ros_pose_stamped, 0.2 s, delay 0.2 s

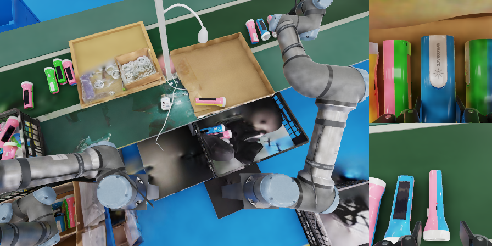R 952 -560 130, 58 2 -82, 12 -99 6, 51. L -109 701 -111, -12 -8 -99, -33 94 -3, 41. Camera -7 39 954, 35 1 -94, -1 -100 -1
right_pose: {position: {x: 0.9519, y: -0.5599, z: 0.1297}, orientation: {x: 0.951, y: 0.068, z: 0.303, w: 0.010}}
right_gripper: {position: 0.0512}
left_pose: {position: {x: -0.1092, y: 0.7011, z: -0.1110}, orientation: {x: 0.167, y: -0.984, z: 0.027, w: 0.063}}
left_gripper: {position: 0.0415}

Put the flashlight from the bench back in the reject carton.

right_pose: {position: {x: 0.9518, y: -0.5598, z: 0.1295}, orientation: {x: 0.951, y: 0.068, z: 0.302, w: 0.010}}
right_gripper: {position: 0.0510}
left_pose: {position: {x: -0.1093, y: 0.7017, z: -0.1172}, orientation: {x: 0.167, y: -0.984, z: 0.027, w: 0.063}}
left_gripper: {position: 0.0009}
